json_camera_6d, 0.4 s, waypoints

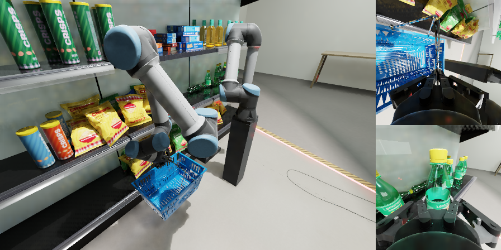R 345 -438 1543, 1 -17 99, 100 1 -1, 55. L -111 203 953, 48 34 81, 46 -88 9, 6. Camera 1207, 0 -86 -51
{"right": {"position": [0.345, -0.438, 1.543], "rotation": [0.009, -0.985, -0.170, 1.000, 0.010, -0.006], "gripper": 0.055}, "left": {"position": [-0.111, 0.203, 0.953], "rotation": [-0.746, -0.334, 0.576, 0.465, -0.881, 0.092], "gripper": 0.006}}

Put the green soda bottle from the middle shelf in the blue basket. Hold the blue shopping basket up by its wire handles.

{"right": {"position": [0.347, -0.430, 1.529], "rotation": [0.015, -0.987, -0.162, 1.000, 0.018, -0.019], "gripper": 0.016}, "left": {"position": [-0.099, 0.146, 0.990], "rotation": [-0.677, -0.378, 0.632, 0.517, -0.855, 0.044], "gripper": 0.000}}
